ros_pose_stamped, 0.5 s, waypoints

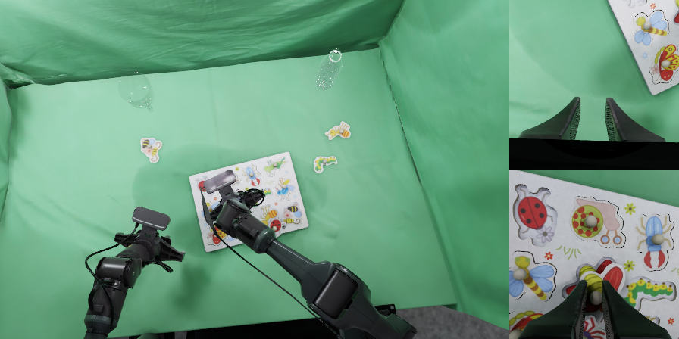R 361 35 39, 26 -1 -96, 32 -94 10, 11. L 277 228 107, 24 -10 -97, -37 -93 0, 28. Camera 251 -7 1037, 19 -2 -98, -10 -100 0
right_pose: {position: {x: 0.3607, y: 0.0347, z: 0.0395}, orientation: {x: 0.977, y: 0.169, z: 0.130, w: 0.029}}
right_gripper: {position: 0.0111}
left_pose: {position: {x: 0.2774, y: 0.2278, z: 0.1072}, orientation: {x: 0.973, y: -0.189, z: 0.128, w: 0.024}}
left_gripper: {position: 0.0279}

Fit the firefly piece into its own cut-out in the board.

right_pose: {position: {x: 0.3623, y: 0.0380, z: 0.0263}, orientation: {x: 0.976, y: 0.168, z: 0.132, w: 0.028}}
right_gripper: {position: 0.0000}
left_pose: {position: {x: 0.2767, y: 0.2279, z: 0.1066}, orientation: {x: 0.973, y: -0.188, z: 0.130, w: 0.025}}
left_gripper: {position: 0.0283}
